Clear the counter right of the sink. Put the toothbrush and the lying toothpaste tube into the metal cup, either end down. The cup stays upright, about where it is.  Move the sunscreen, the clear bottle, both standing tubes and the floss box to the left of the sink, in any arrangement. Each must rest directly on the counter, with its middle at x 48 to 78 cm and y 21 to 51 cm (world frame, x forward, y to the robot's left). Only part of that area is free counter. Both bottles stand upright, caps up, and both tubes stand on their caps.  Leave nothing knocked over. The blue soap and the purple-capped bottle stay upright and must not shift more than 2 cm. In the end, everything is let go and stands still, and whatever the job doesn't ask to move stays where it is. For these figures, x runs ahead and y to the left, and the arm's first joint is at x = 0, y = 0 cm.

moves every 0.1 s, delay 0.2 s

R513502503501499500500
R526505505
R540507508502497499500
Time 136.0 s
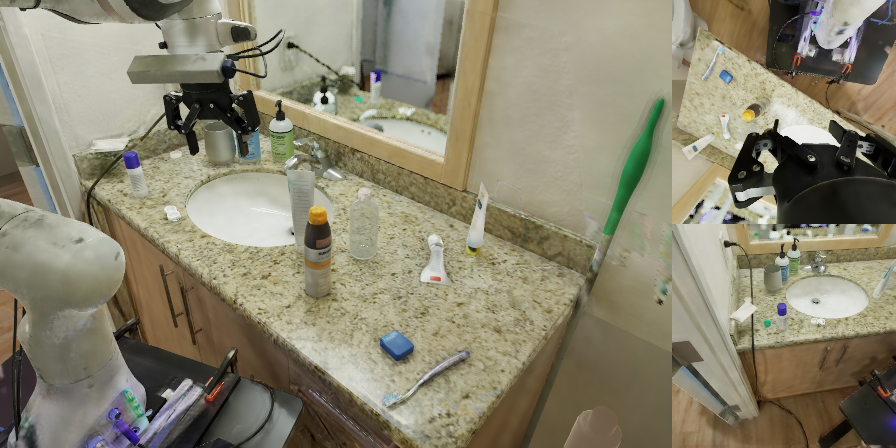C534 R450593427506600496403507522087e387526326

R550508509502496499500
R556508510502496498500
R545504508500497498500
R546503508500496498495
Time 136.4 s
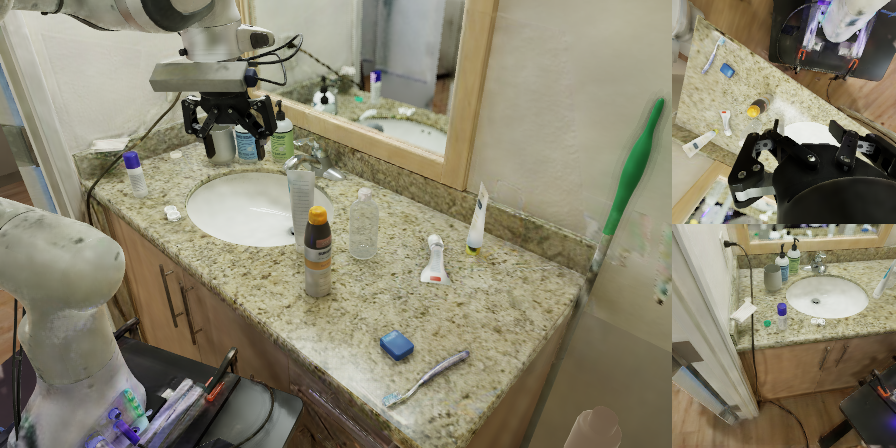C534 R458596429506600500402506521087e389525329

R548502509500496498495
R554503510501495498500
R547502507501496498500
R549503507501496498493
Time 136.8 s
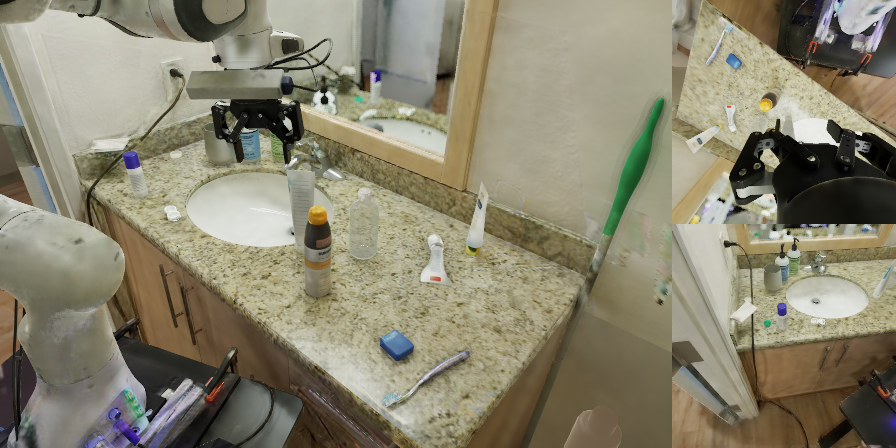C534 R471598432506600503402505518082e394521335

R551503509501495497493
R555504510501495497500
R546503509500496498500
R547504510500496498492
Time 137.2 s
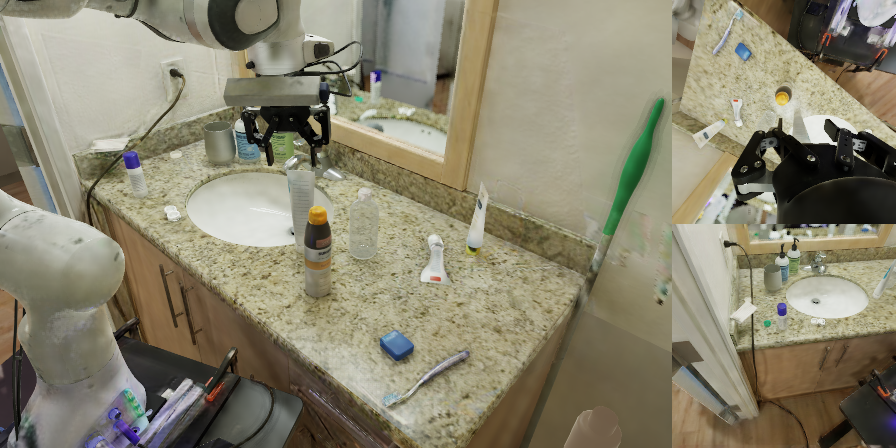C534 R482600433506600505401506515075e398518341

R548504513501495498492
R551504515503494499495
R542503513503495500500
R544503514503496500493
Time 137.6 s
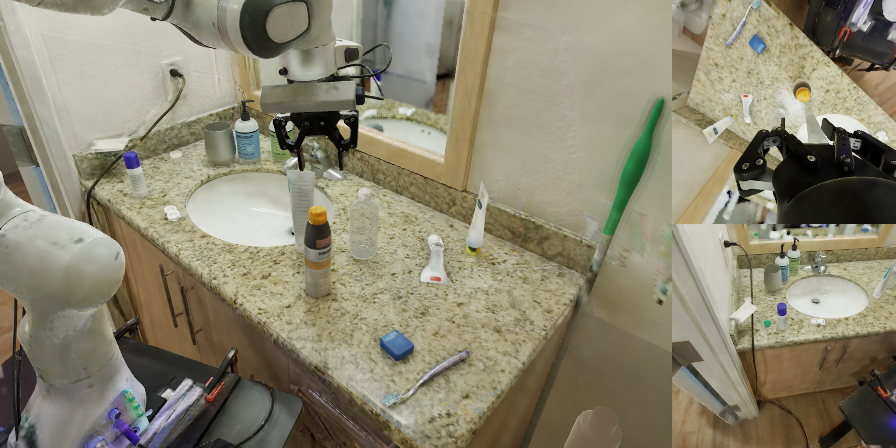C534 R494602435508599507401508512067e403516348

R546504515503496500493
R551504517503495499495
R543503514502496499500
R545504514502495499494
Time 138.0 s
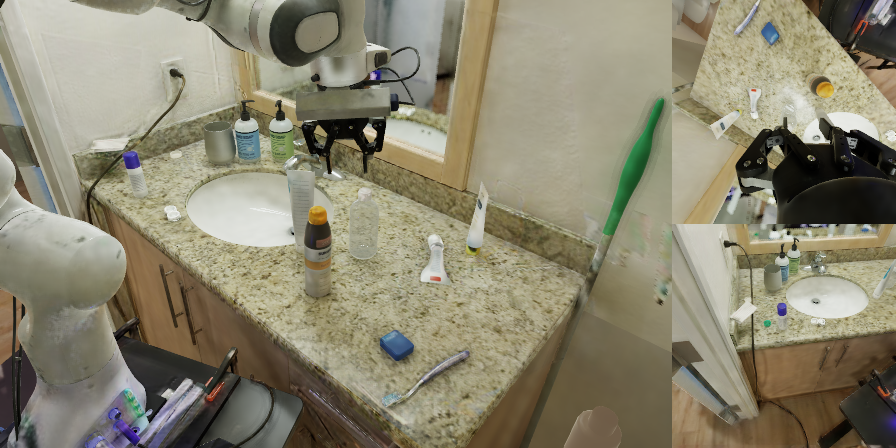C534 R507604437508599511401507508060e410515357

R547504516503495499494
R552505516503495499500
R545504513502496499500
R548504514502496499500
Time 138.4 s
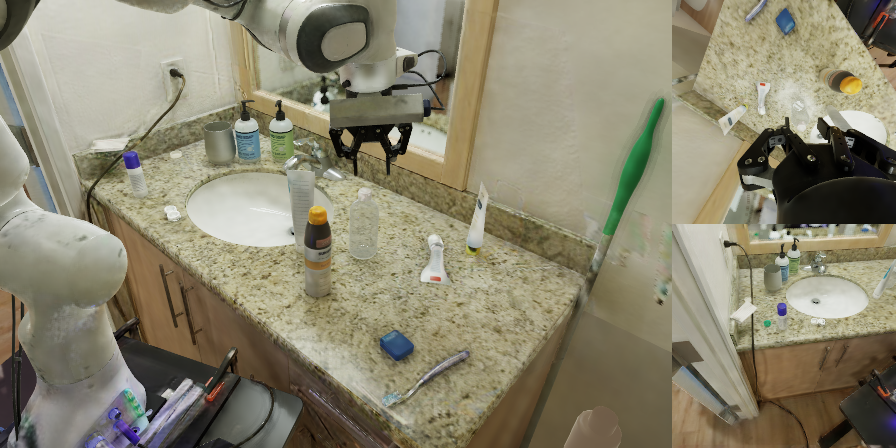C534 R516606439508599514400507505054e414515365

R550504515502495499500
R555505516503495498500
R547504512501496498500
R548506511501496499500
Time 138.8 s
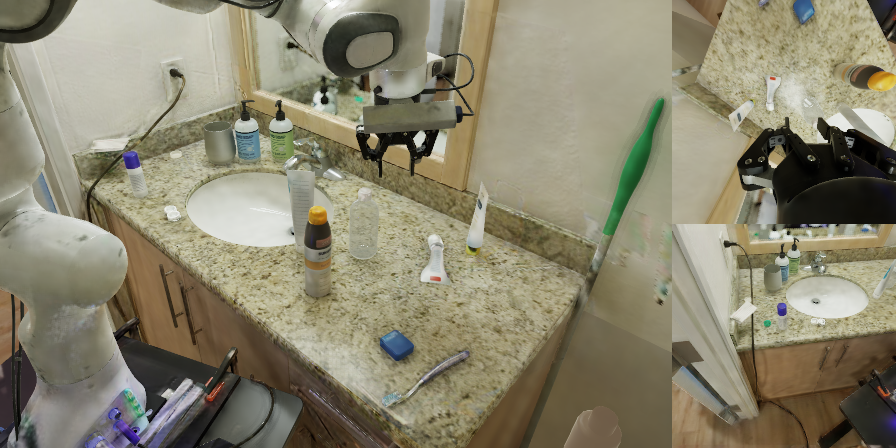C534 R528608442507598518400506502054e420516377

R550506511501495499500
R553505512502495500500
R545504509501495500500
R546505511501495500500
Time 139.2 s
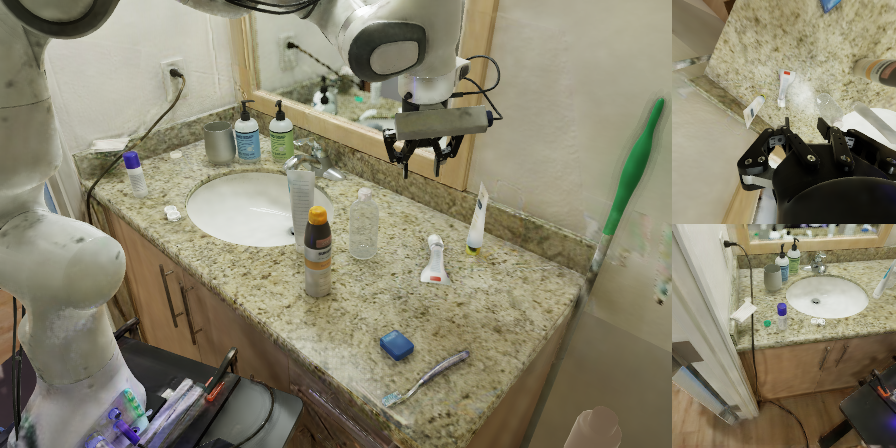C534 R542611445508597521400508499054e427521389

R547506514502495501500
R550506515502495501500
R552507514502495501500
R549508514502495500500
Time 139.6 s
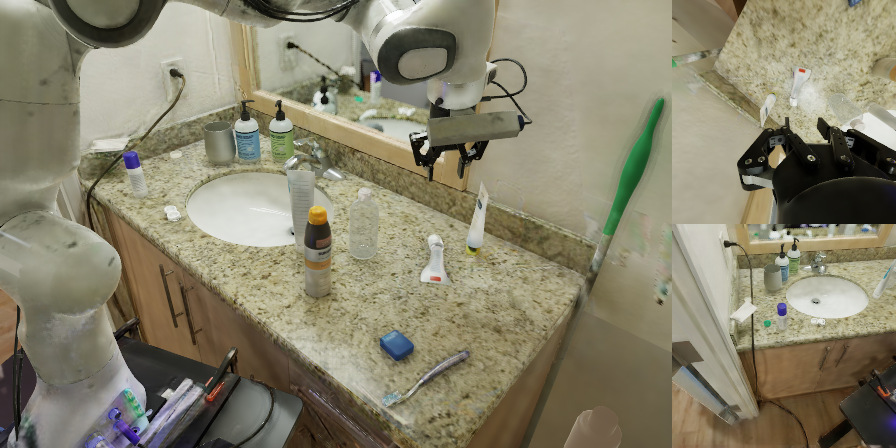C534 R553613447507597523400508496054e436527397

R544508514502495500500
R532505512502496500500
R527504511502496501500
R522503511502497501500
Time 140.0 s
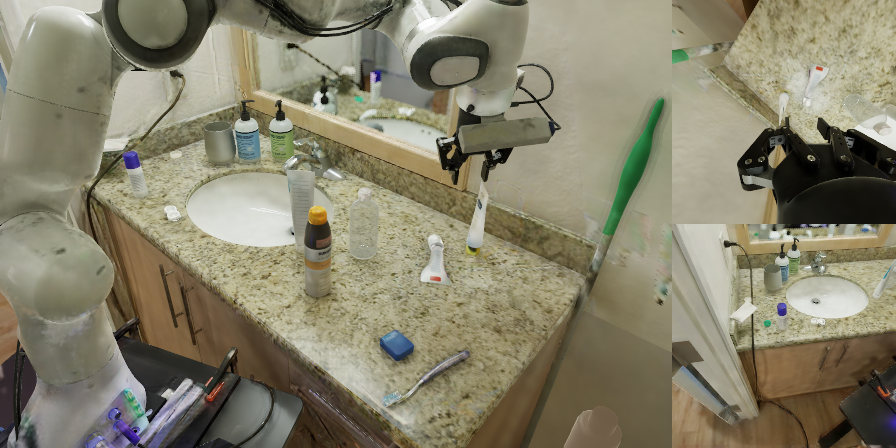C534 R565616449507597524401509493054e445535402

R520502510502497501500
R518502509502497500500
R516501508502497500500
R512502508502497501500
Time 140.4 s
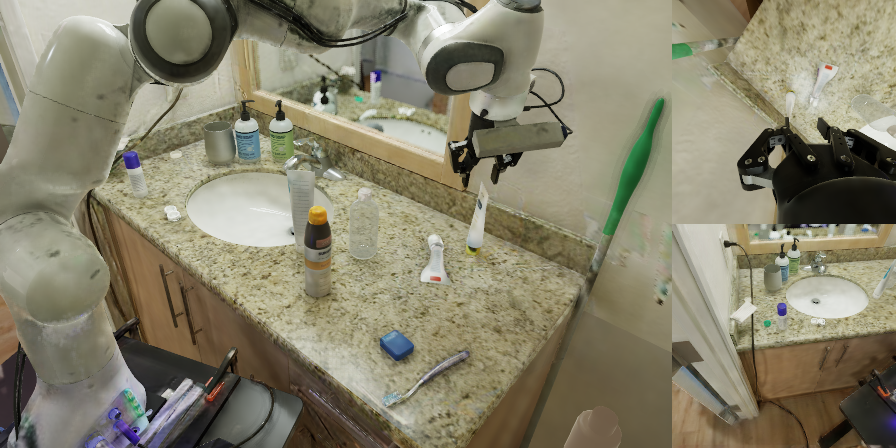C534 R569618451506597525401508492054e449540404

R509503507502498501500
R507505507502498501500
R506504507502498500500
R505501506502498500500
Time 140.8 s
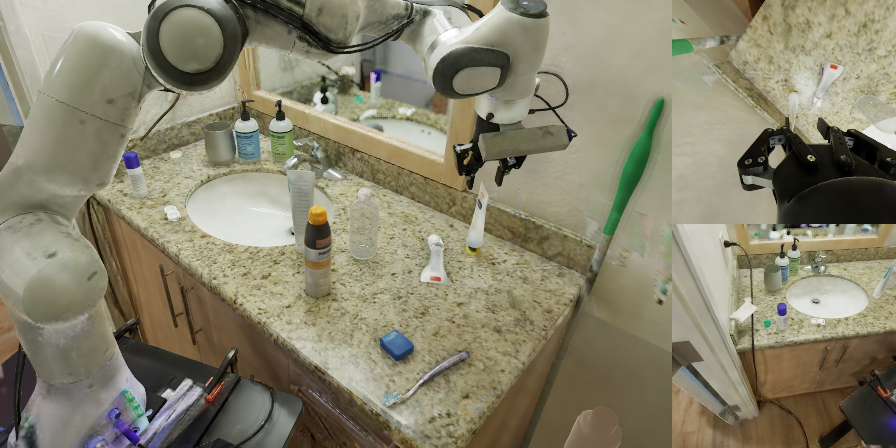C534 R571620452506597525401508491054e452542405

R506498505503498500500
R506496505503498500500
R506496504503498500500
R506496504
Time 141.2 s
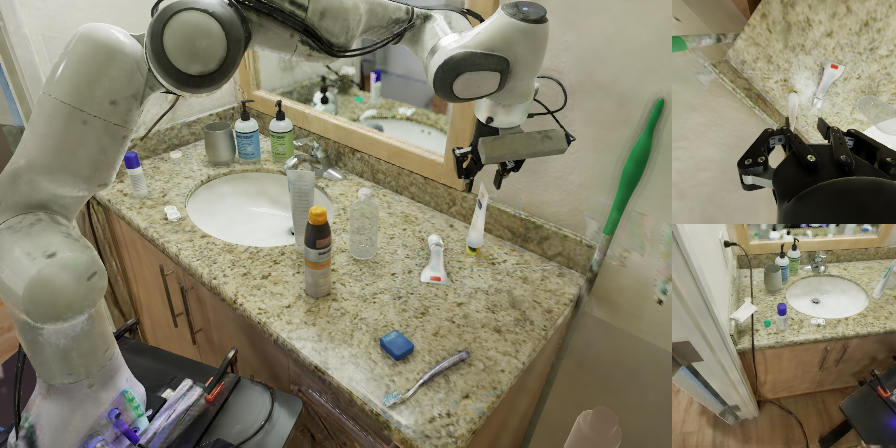C534 R571621452505597525401507491054e452543405

R505497504
R505497505
R505497505
R505496505
R505496504
R505496504
R505497504
R505497504
R505497504
R505496504
R505496504
R504497503
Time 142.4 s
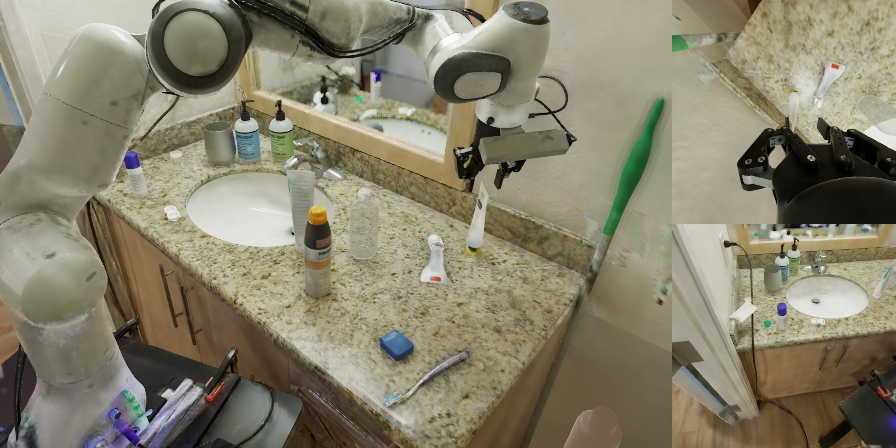C534 R572621452505597525401508491054e453543405

R503498503
R502498503
R502498502
R501498502
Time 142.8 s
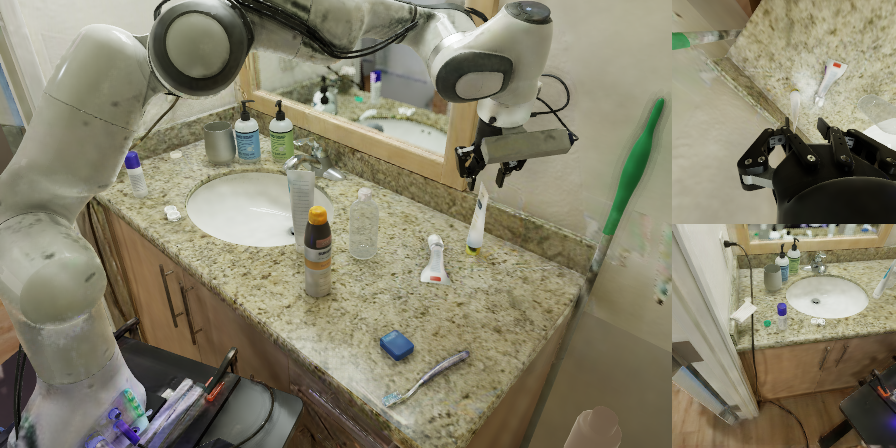C534 R572621453505596526401508490054e453544405

R501498502
R501498501
R501499501
hold
R502511505500506500500
R503522509500512500500
R505533512500512500500
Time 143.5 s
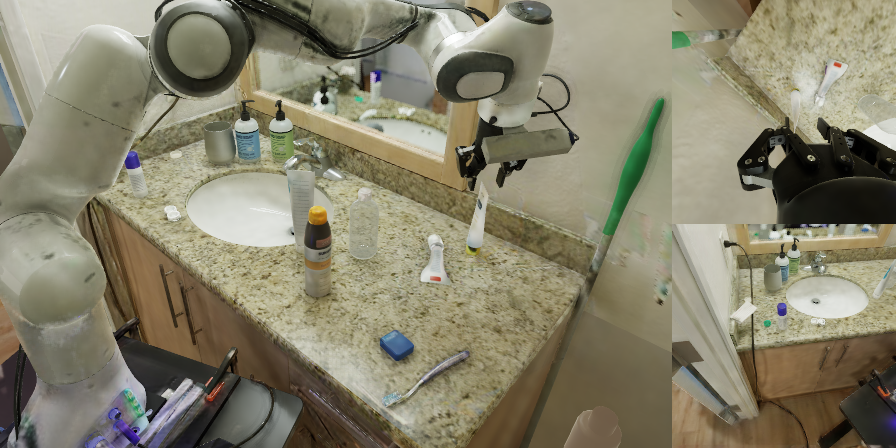C534 R572621453505596526401508490054e454545405

R505540514500510499500
R504538512500507499500
R504533510500505499500
R503522507500504499500
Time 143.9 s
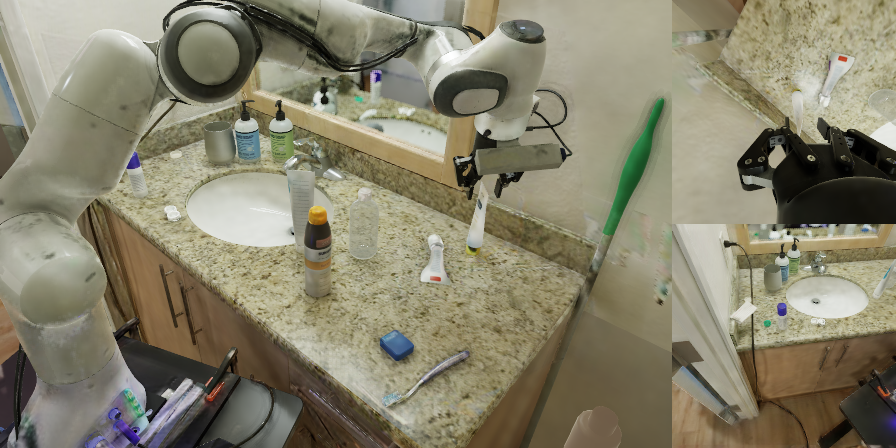C534 R573630456506596526400507498054e455547407

R503514505501503498500
R503505504501503498460
R502501503501503498460
R501499502501502499460
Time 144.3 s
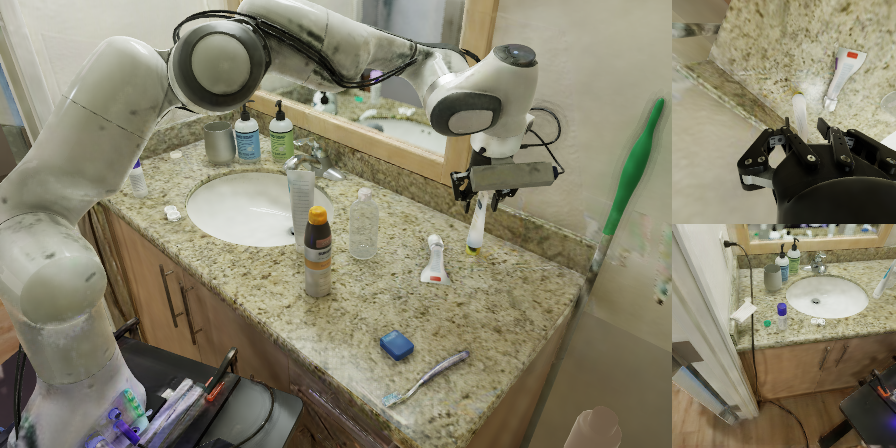C534 R574638458506597525400507499052e456551409

R501499501501502499460
R501499501501502499470
R501499501501502499480
R501499501501502499486
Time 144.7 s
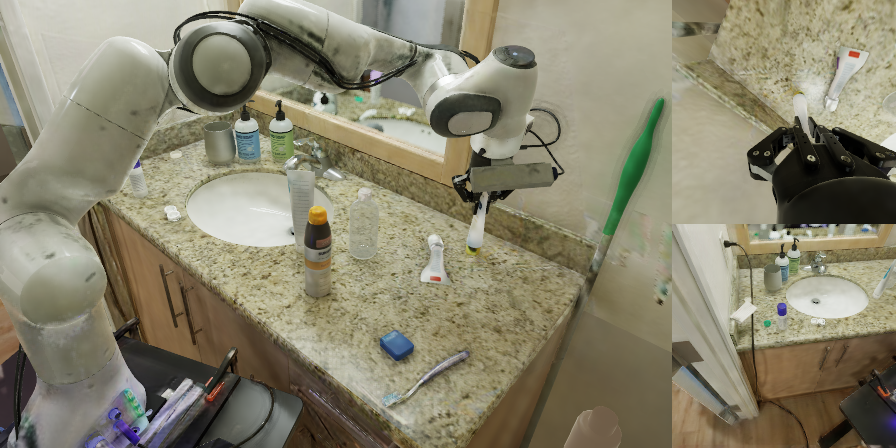C534 R574638458507597525400507499017e456551409

R501499501501502499486
R501499501501502499486
hold
hold
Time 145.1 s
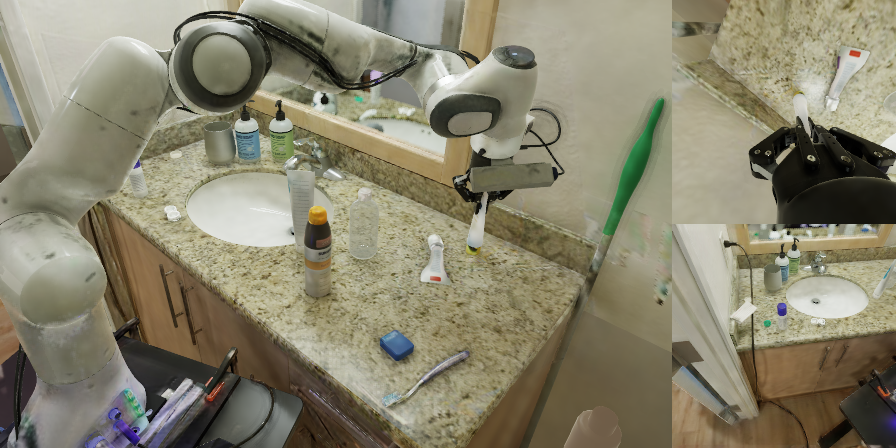C534 R575638458507596526400508500014e456551409

R498499500
R498499500
R497492500
R497485500
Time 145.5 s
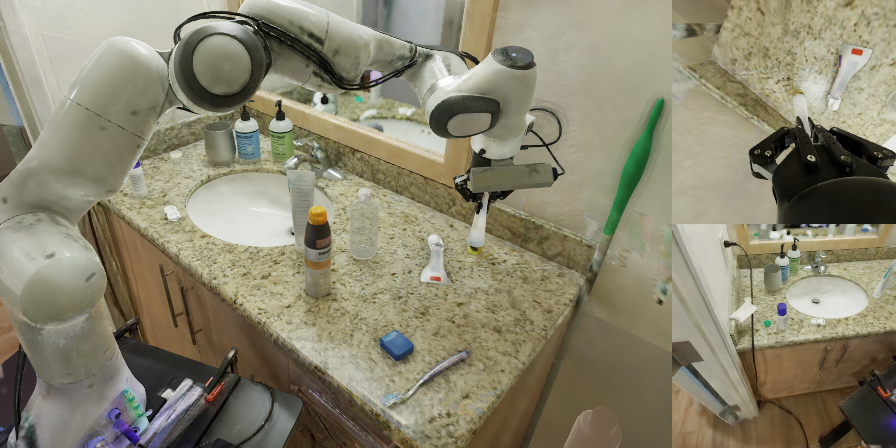C534 R575638458508596526400508502014e456551409

R497476500
R497467500
R496465499
R495467498
R495476496497499502490
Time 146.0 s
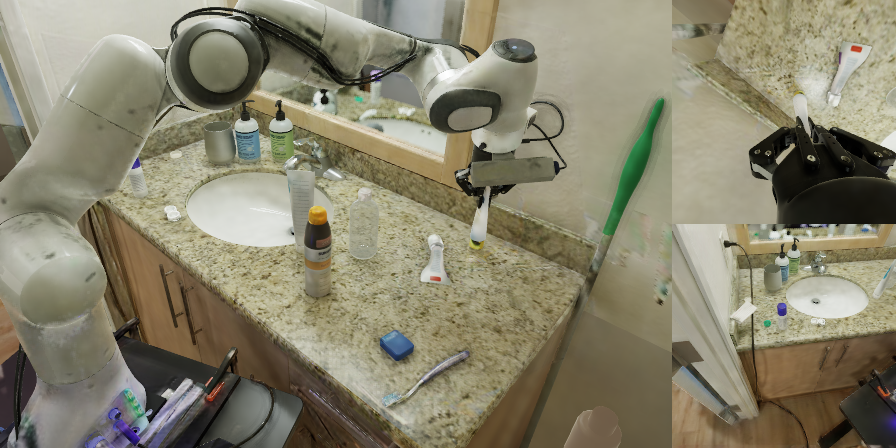C534 R576632459510596528400509503014e455549409

R496486494496499502490
R497492492496499501490
R498496492495499501490
R498496492495499501490
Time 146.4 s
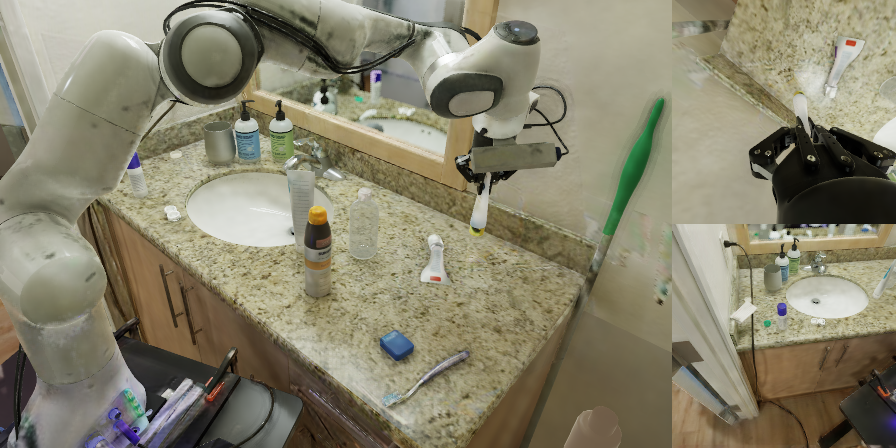C534 R575628460509595530400509503014e455548408

R498496492495499501490
R498496492496499501490
R498496492496499501490
R498495494496499501490
R497495495497499501490
R498495495497499501490
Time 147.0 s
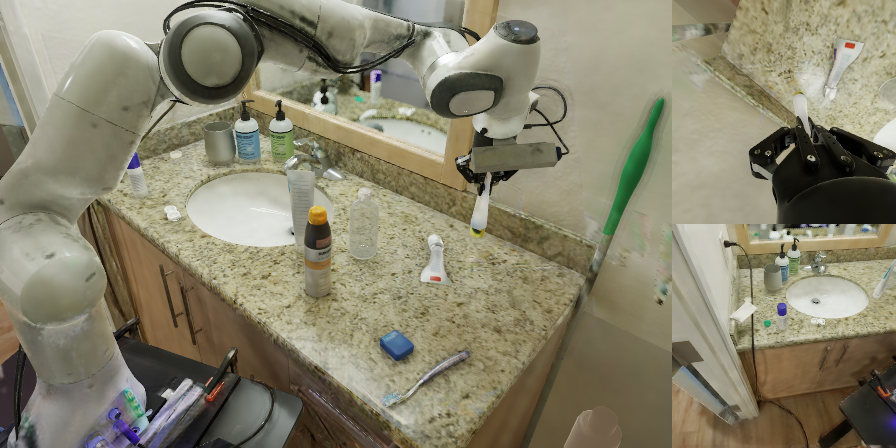C534 R575628459509595528400509503014e455548408

R498495496497499501490
R498495496497499501490
R498495496497499501490
R498495496497499501490
R498495496497499501490
R499496496
R499497498
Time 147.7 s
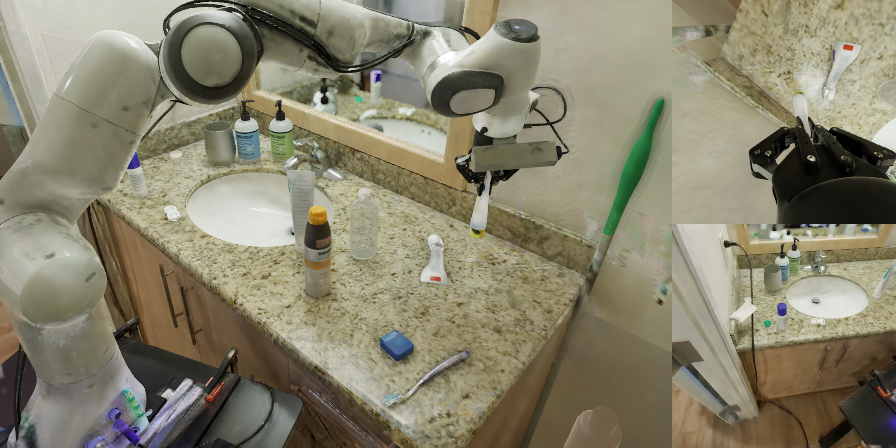C534 R575627459509596527400508502014e455548408

hold
hold
hold
hold
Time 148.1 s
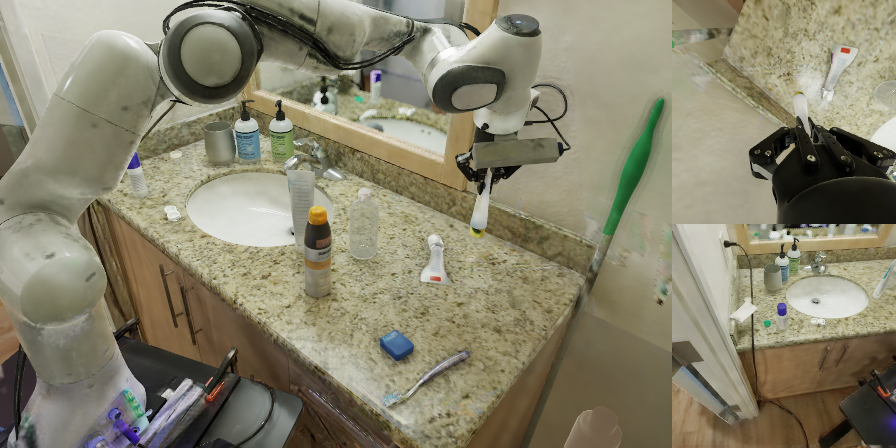C534 R574626458508596526400508502014e454547407

R495491502
R491480504
R477480510
R465483516501499500490
R455490518
R449498518
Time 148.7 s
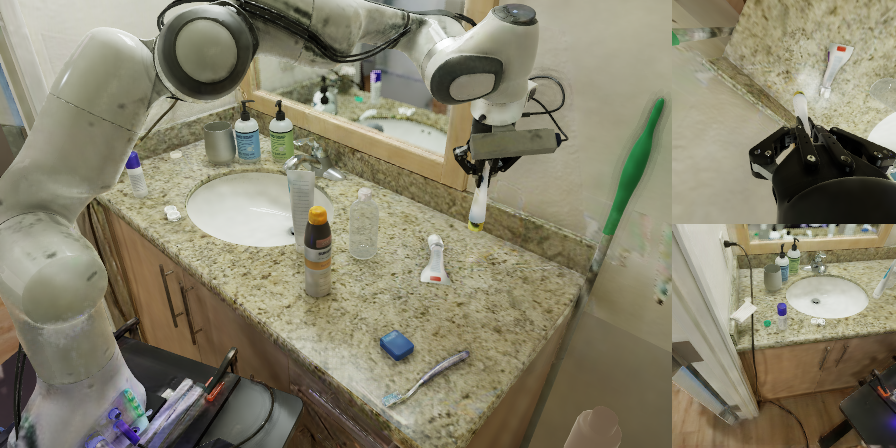C534 R571621461508596525400508501014e451544408

R449502516501499500490
R448504515
R460504509
R460504509
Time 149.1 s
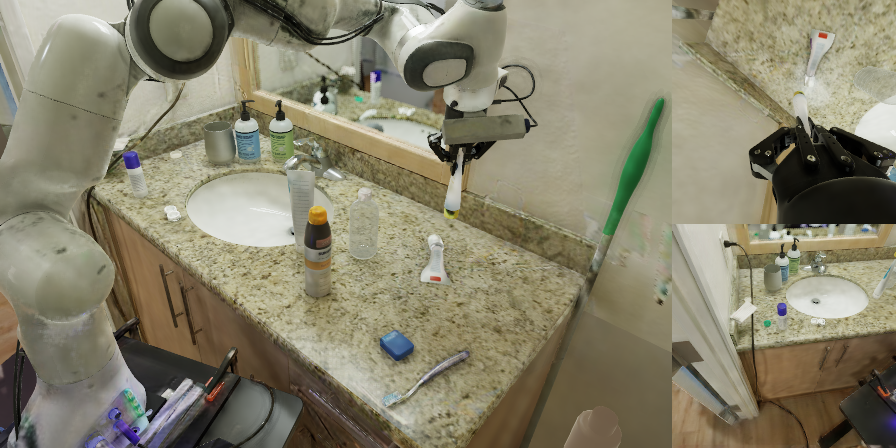C534 R558620468506597525400507499014e444538408

R458504509
R454504512501500498490
R461503509
R459503511
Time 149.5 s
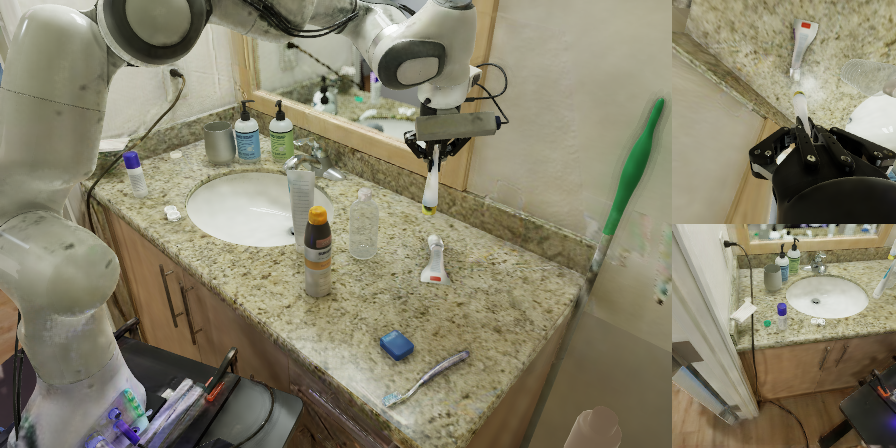C534 R549621472506597525400507499014e438533407

R458503511502499499490
R454503513
R463503510
R461502511
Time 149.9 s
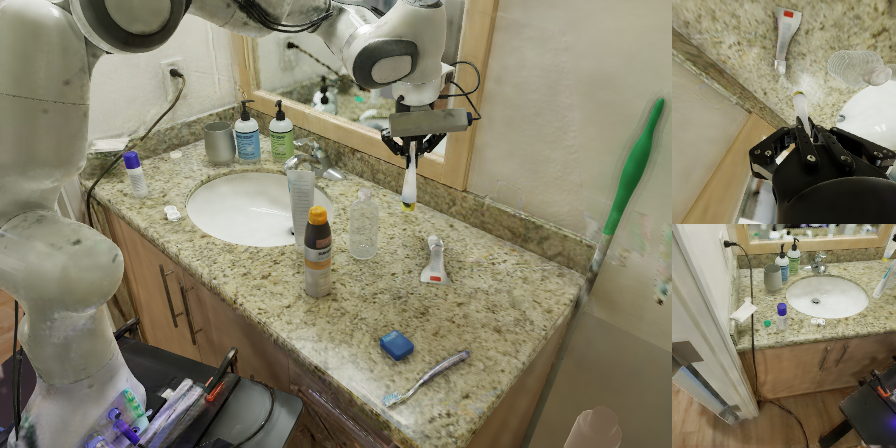C534 R538621477506597524400507498014e432529405

R459502512
R454502515502499498490
R461502512
R459502513
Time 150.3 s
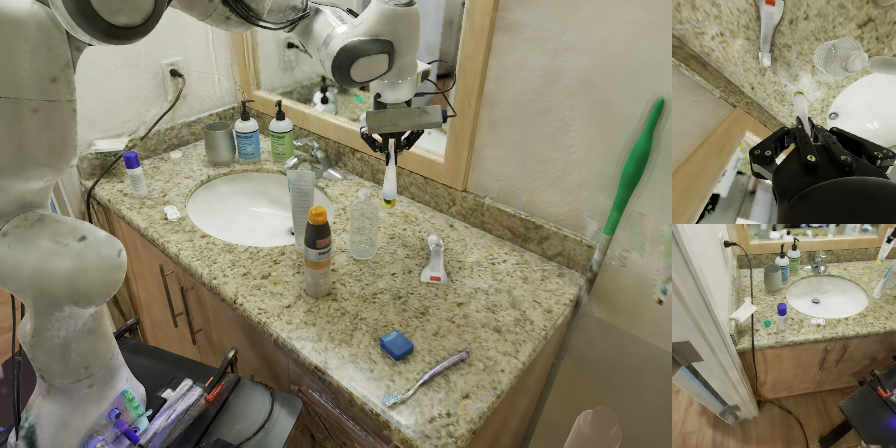C534 R527621482506597524400507498014e427526403

R458502512
R455502514502499499490
R463501511
R461501512
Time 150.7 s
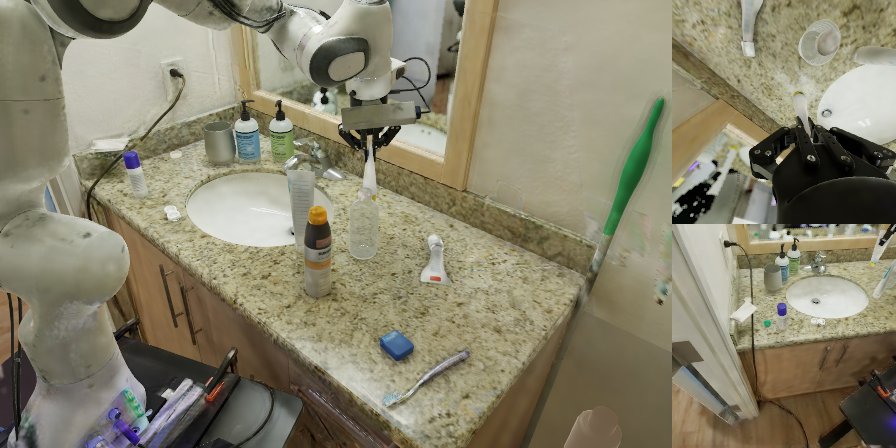C534 R515622488506597524400507497014e422523400

R460501513
R455502515502499499490
R463502512503499499490
R462502512503499499490
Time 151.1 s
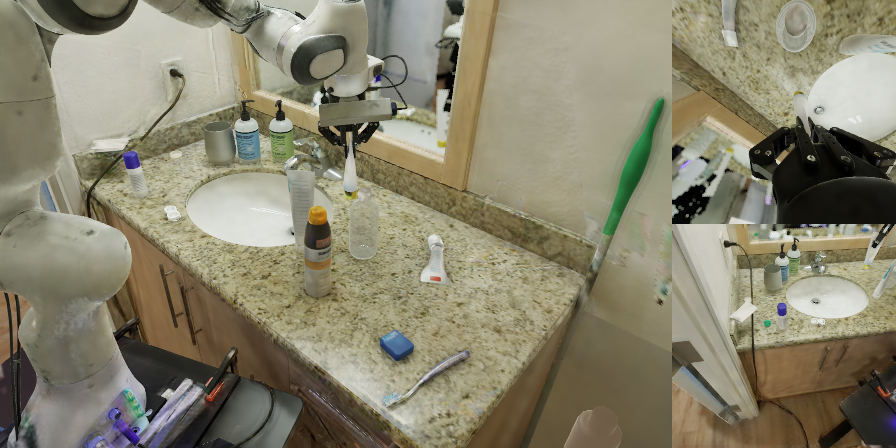C534 R505622492506597524400507496014e420521398

R461502512502499498490
R457501514
R463501512
R462501513503499499490
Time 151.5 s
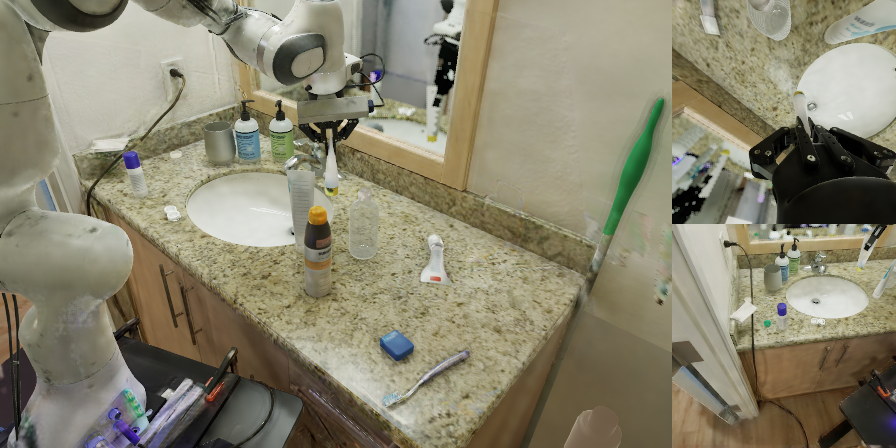C534 R494622497506597524400507495014e417520396

R461501513503499499490
R457502514
R464502511
R463502512502499499490
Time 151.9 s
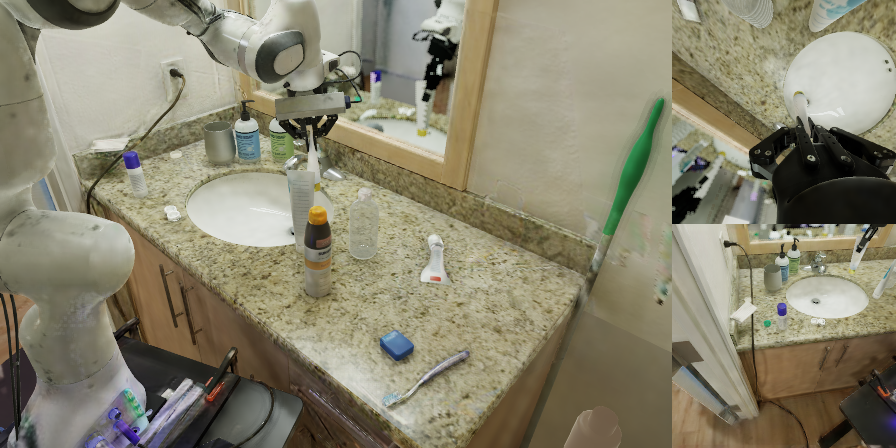C534 R482622503506597524400507494014e414519395

R462501512
R458501515502498499490
R465501512502498499490
R463502513503498499490
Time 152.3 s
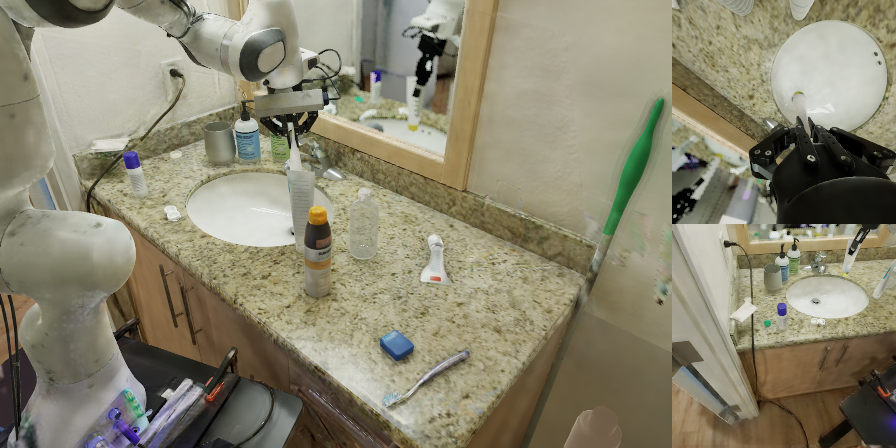C534 R471623507506597524401507493014e412519395

R462502513
R458502515
R465502511
R463502512
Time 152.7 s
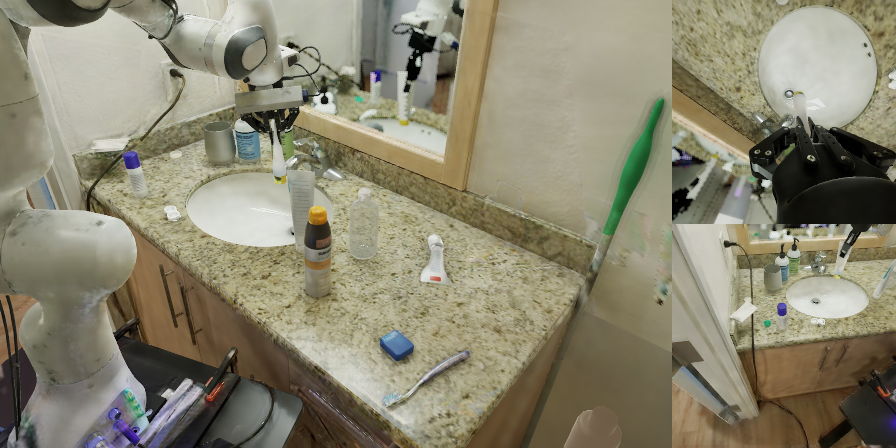C534 R462623512505597525401508492014e411519395

R462502513502499500490
R458503516
R466503513
R466503515502498499490
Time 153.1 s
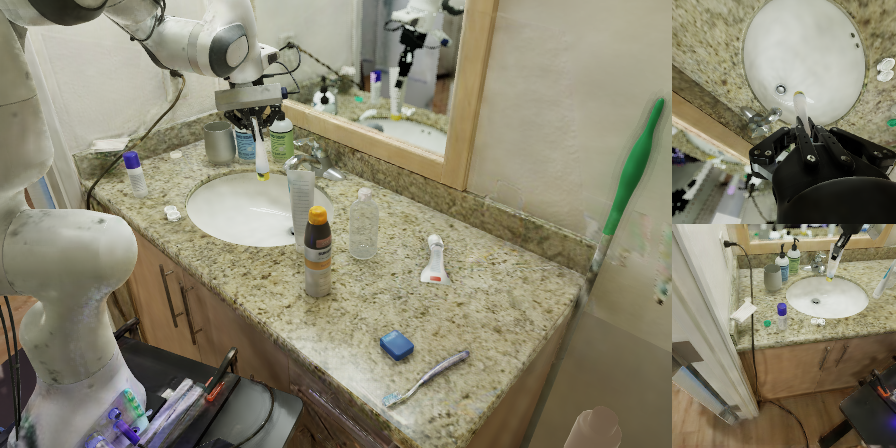C534 R449623517505597525401507491014e408519396

R465503517
R461503521
R468503519
R467504522
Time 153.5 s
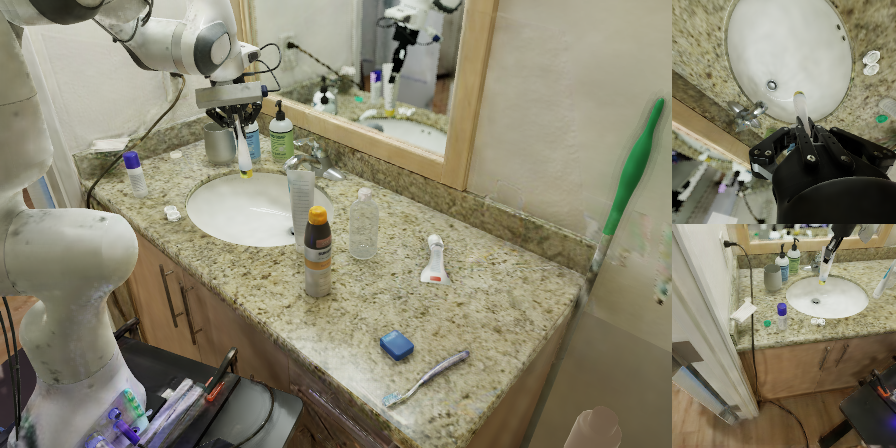C534 R438623520504597525401507490014e407519397

R466505524501499499490
R462506526
R469506523
R467507523501498499490
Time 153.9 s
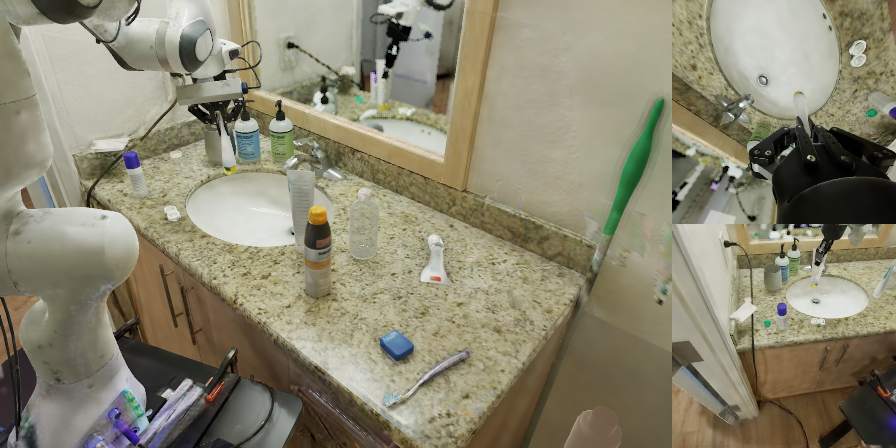C534 R428622524504597526401507489014e405519398

R466506524
R461506525
R468506522
R466506522
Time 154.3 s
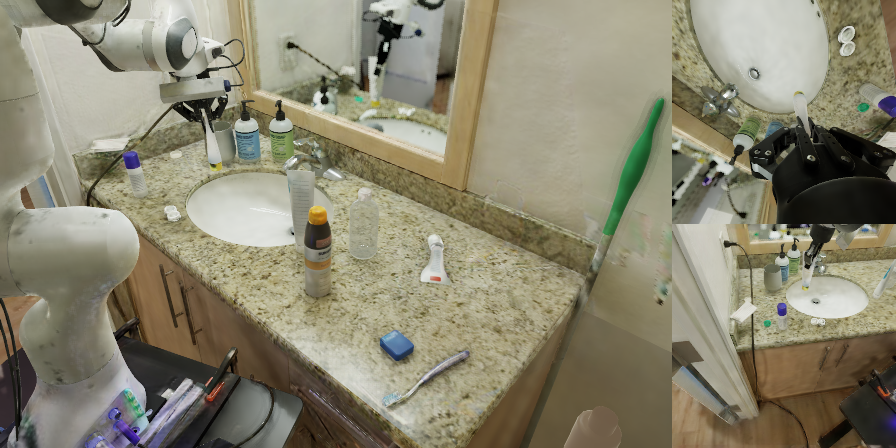C534 R418623529504596527401508488014e402521401

R464506523
R460506524499499499490
R467506521
R465507522499498500490
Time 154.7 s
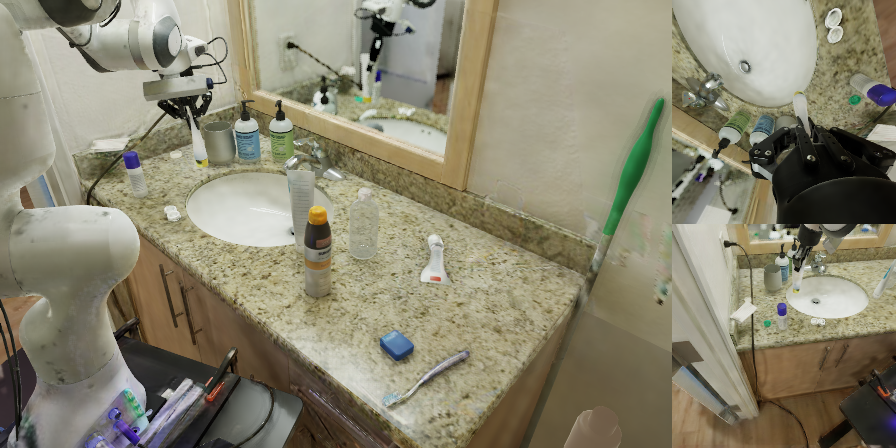C534 R406623535504596527401508488014e400523405

R464507523
R460507525
R467507521
R465509522
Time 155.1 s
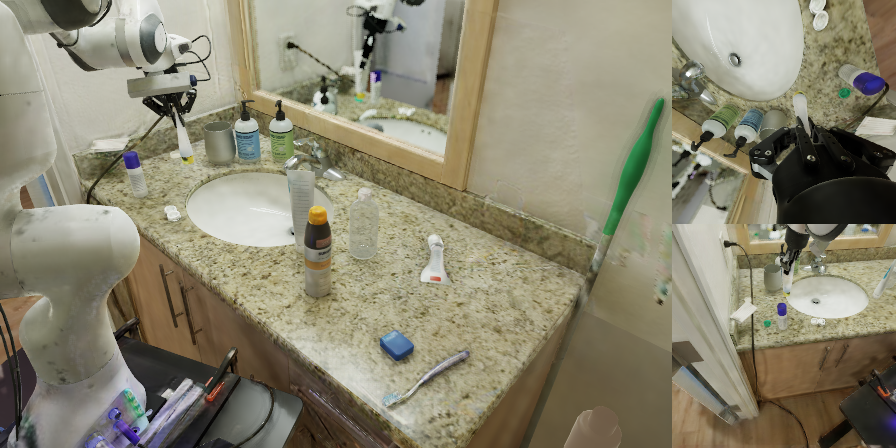C534 R395623540504596527401508487014e397525409

R463511523499499499490
R460512524
R460517524
R463521523500498499490
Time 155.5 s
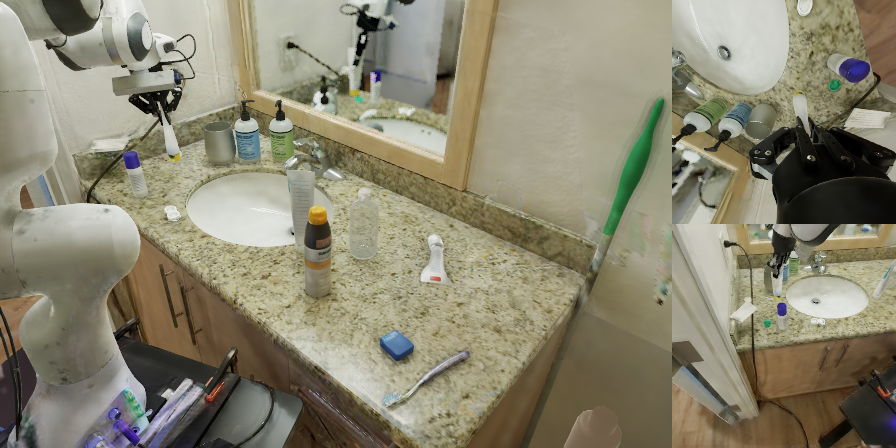C534 R385624545504596527401508486014e393528414

R470522520
R480518516
R488519512
R494519509
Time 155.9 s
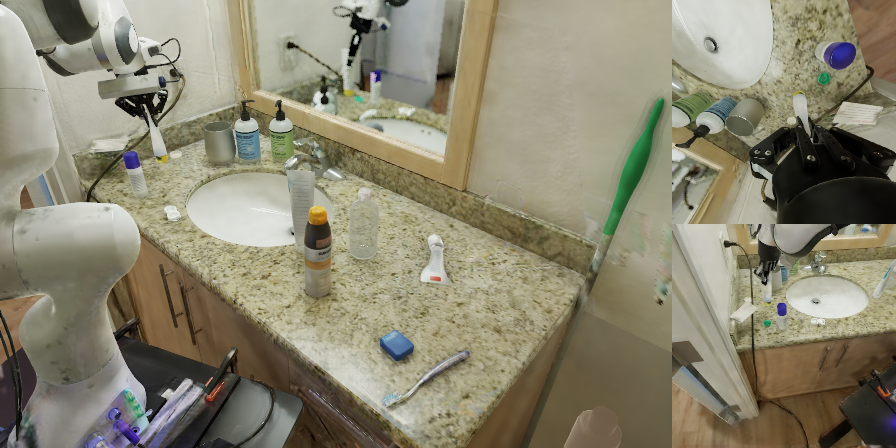C534 R376628549504596527401508485014e390532418

R495519507
R495518507
R495517508
R495516508
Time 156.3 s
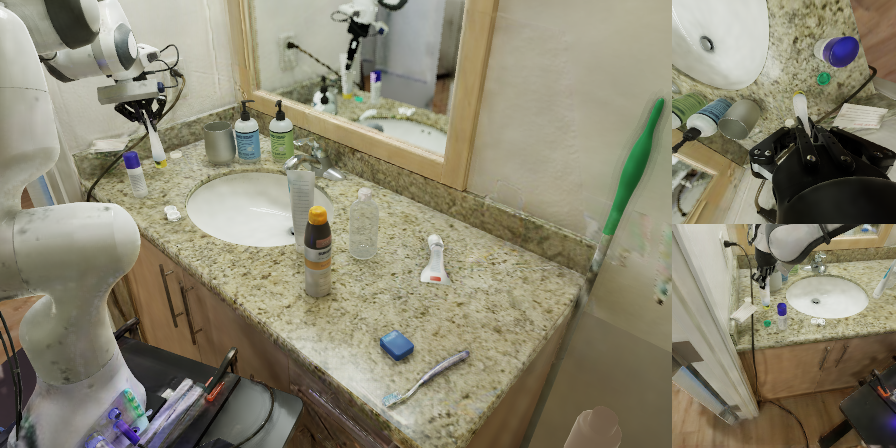C534 R375632550505597525401509485014e389534421

R495516508
R495516507
R495514507
R496511506
